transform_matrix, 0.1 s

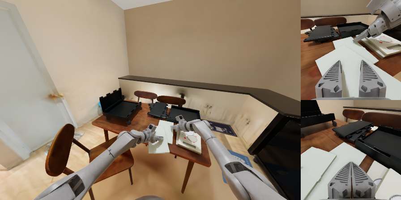R 712 -218 27, 67 29 -68, 39 -92 -1, 0. L 595 -70 37, 59 -55 -59, -68 -73 0, 80. Base. Camera 38 24 669, 90 -1 -44, -1 -100 2
right matrix: 0.630 0.394 0.669 0.712 0.265 -0.919 0.292 -0.218 0.730 -0.006 -0.684 0.027; gripper: 0.000
left matrix: 0.432 -0.683 0.589 0.595 -0.407 -0.730 -0.549 -0.070 0.805 -0.003 -0.593 0.037; gripper: 0.080
base: 0.000 0.000 0.000

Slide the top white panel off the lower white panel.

right matrix: 0.630 0.394 0.670 0.712 0.264 -0.919 0.292 -0.218 0.731 -0.007 -0.683 0.027
left matrix: 0.443 -0.680 0.584 0.591 -0.412 -0.733 -0.541 -0.067 0.797 -0.001 -0.605 0.031
